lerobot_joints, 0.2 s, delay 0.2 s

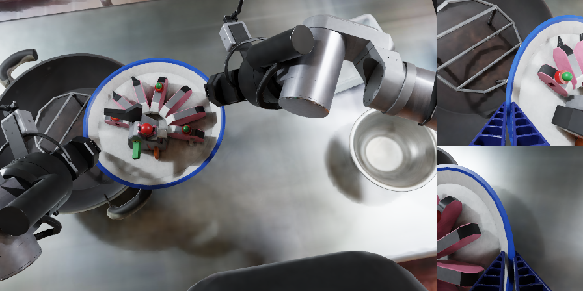R joints -75 -55 58 -102 -74 60 -35, 472 -38 179, 40 43 -81, 23 -90 -36, 12. L joints -72 94 -73 -137 53 52 -14, 399 217 183, 58 -14 -80, 27 -89 35, 9. Camera 155 11 838, 30 -5 -95, -17 -99 0
{"right_j1.pos": -75.2, "right_j2.pos": -54.7, "right_j3.pos": 58.3, "right_j4.pos": -101.9, "right_j5.pos": -74.0, "right_j6.pos": 59.7, "right_j7.pos": -34.5, "right_grip.pos": 12, "left_j1.pos": -72.4, "left_j2.pos": 93.5, "left_j3.pos": -73.5, "left_j4.pos": -137.1, "left_j5.pos": 53.1, "left_j6.pos": 52.2, "left_j7.pos": -14.0, "left_grip.pos": 8}

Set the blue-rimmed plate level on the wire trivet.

{"right_j1.pos": -78.7, "right_j2.pos": -48.0, "right_j3.pos": 59.6, "right_j4.pos": -98.4, "right_j5.pos": -70.6, "right_j6.pos": 61.0, "right_j7.pos": -30.1, "right_grip.pos": 0, "left_j1.pos": -71.0, "left_j2.pos": 99.3, "left_j3.pos": -74.6, "left_j4.pos": -132.4, "left_j5.pos": 57.0, "left_j6.pos": 44.0, "left_j7.pos": -5.3, "left_grip.pos": 0}
